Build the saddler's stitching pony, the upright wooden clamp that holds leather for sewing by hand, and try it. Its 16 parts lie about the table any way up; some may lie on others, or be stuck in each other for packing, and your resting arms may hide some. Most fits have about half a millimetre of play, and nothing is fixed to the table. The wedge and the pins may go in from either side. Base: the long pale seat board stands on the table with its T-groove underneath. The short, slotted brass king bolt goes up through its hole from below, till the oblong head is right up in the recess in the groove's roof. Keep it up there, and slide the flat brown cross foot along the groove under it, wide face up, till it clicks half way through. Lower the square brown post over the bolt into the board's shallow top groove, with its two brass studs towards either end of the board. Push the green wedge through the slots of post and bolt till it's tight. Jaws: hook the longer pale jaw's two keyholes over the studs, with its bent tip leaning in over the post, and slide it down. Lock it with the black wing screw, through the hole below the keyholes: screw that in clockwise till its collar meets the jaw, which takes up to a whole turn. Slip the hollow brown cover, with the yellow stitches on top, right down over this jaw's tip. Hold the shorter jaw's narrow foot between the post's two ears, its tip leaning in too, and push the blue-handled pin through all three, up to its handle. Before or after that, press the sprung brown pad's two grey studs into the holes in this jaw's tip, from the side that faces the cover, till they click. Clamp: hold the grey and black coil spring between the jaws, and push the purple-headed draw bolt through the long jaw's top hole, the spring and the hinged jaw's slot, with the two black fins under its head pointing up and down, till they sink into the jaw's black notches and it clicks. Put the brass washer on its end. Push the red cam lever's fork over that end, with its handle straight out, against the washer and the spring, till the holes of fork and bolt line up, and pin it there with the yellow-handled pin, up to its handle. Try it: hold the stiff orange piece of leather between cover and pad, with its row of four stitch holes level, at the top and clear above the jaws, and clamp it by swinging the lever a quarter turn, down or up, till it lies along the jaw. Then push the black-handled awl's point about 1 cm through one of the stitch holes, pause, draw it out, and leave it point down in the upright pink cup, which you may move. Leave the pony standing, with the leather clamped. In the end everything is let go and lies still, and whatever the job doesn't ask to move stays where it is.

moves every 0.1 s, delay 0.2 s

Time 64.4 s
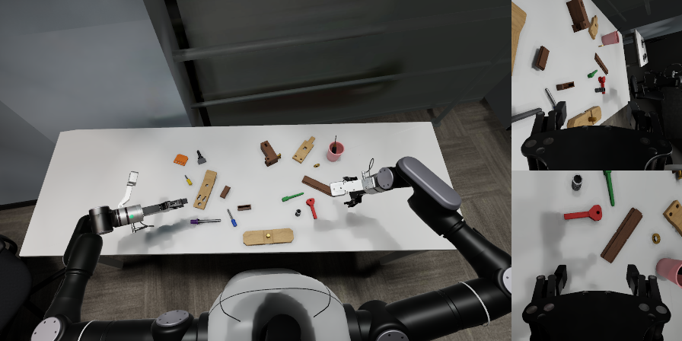C565 R575742337472594519512523403065e635670259 L433741328586536537458590511065e381695227

R502532515492516494491
R503534516492516494500
R502535515493515495500
R502535516493514495500
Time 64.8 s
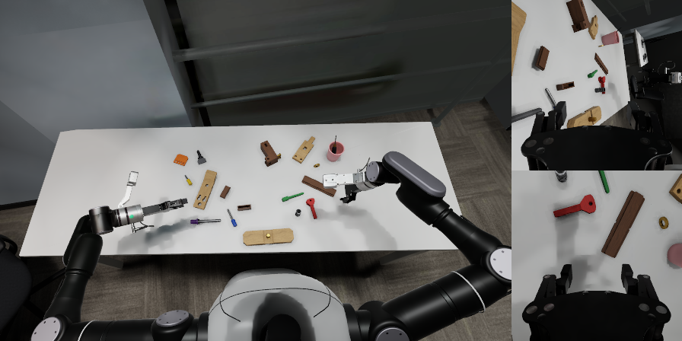C565 R575752343482597515493514401054e630668269 L433741328586536537458590511065e381695227

R502525512495510496500
R502525512495510496500
R501528514494513496500
R500523511496510497500
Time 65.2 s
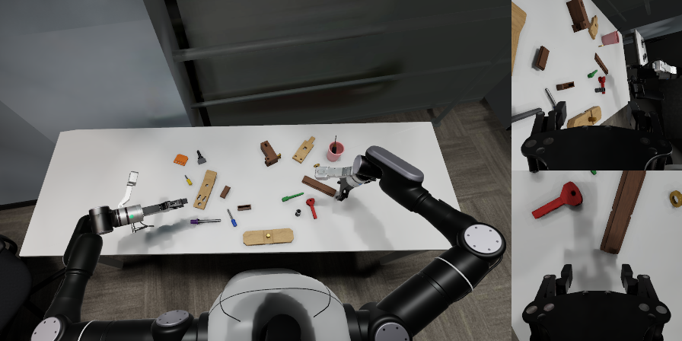C565 R576765350491599509474506404054e622670281 L433741328586536537458590511065e381695227

R501519510496509497500
R501518510495511497500
R501518510496510497500
R501511506498506498500
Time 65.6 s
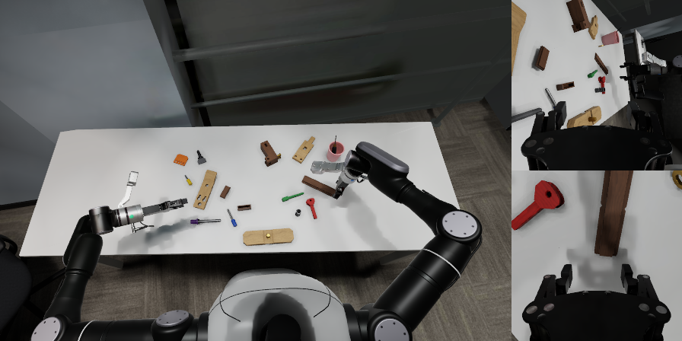C565 R576773354497600503461502408054e616673288 L433741328586536537458590511065e381695227

R500509503499503499500
R500509503499502499500
R500510503499502499500
R500508502499502499500
